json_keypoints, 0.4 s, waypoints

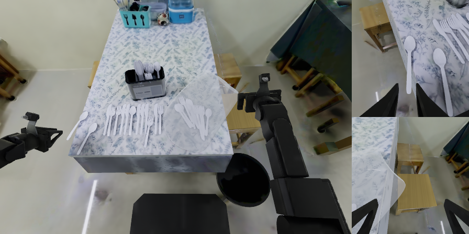R 615 -283 155, 85 -10 -52, -1 -98 17, 99. L 483 510 74, 69 -22 -69, -31 -95 0, 25. Base. Camera 218 25 652, 50 0 -86, 1 -100 0
{"right": {"points": [513.5, -270.7, 216.9, 616.0, -224.0, 144.3, 614.7, -341.6, 164.9]}, "left": {"points": [399.8, 536.1, 157.0, 475.7, 488.0, 74.3, 489.8, 531.2, 74.5]}, "base": [0.0, 0.0, 0.000]}

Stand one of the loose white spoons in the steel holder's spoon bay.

{"right": {"points": [513.5, -270.8, 216.5, 615.9, -224.1, 143.7, 614.6, -341.7, 164.4]}, "left": {"points": [398.8, 545.8, 130.3, 472.6, 497.8, 45.6, 487.0, 541.7, 45.8]}, "base": [-0.4, 0.4, 0.000]}
